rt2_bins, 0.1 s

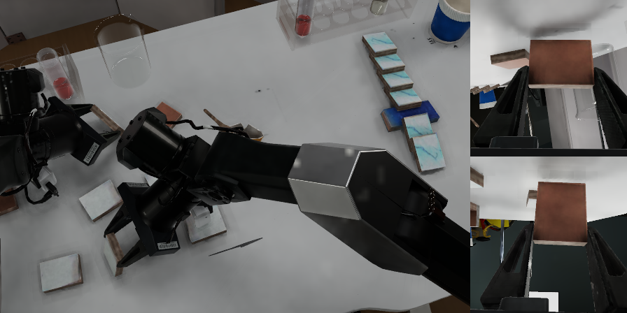R 317 160 60, -12 76 -64, -99 -16 0, 42. L 525 144 47, 46 -56 -68, 85 50 17, 54. Camera 78 73 741, 42 -14 -90, -32 -95 0

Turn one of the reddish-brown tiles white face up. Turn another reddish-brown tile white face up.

0 128 128 128 128 128 128 255 128 128 128 127 131 131 219
